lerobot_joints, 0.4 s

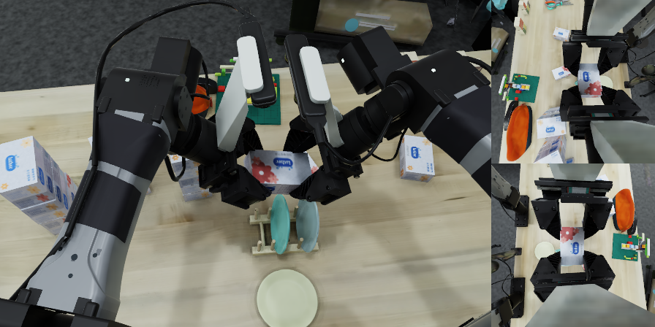R joints 21 97 97 -73 -36 -65, 298 -11 224, 0 64 -77, 100 3 2, 55. L joints -17 97 100 -79 41 68, 299 30 239, -2 -68 -73, -100 0 3, 54. Camera 19 90 768, 49 -5 -87, -11 -99 0
{"right_j1.pos": 21.4, "right_j2.pos": 97.3, "right_j3.pos": 97.4, "right_j4.pos": -73.2, "right_j5.pos": -36.5, "right_j6.pos": -64.7, "right_grip.pos": 59, "left_j1.pos": -17.1, "left_j2.pos": 97.0, "left_j3.pos": 99.8, "left_j4.pos": -78.7, "left_j5.pos": 41.1, "left_j6.pos": 67.7, "left_grip.pos": 58}

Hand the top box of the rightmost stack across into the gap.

{"right_j1.pos": 21.2, "right_j2.pos": 96.9, "right_j3.pos": 96.6, "right_j4.pos": -73.2, "right_j5.pos": -37.2, "right_j6.pos": -64.1, "right_grip.pos": 45, "left_j1.pos": -16.9, "left_j2.pos": 96.7, "left_j3.pos": 99.5, "left_j4.pos": -77.9, "left_j5.pos": 40.6, "left_j6.pos": 67.5, "left_grip.pos": 87}
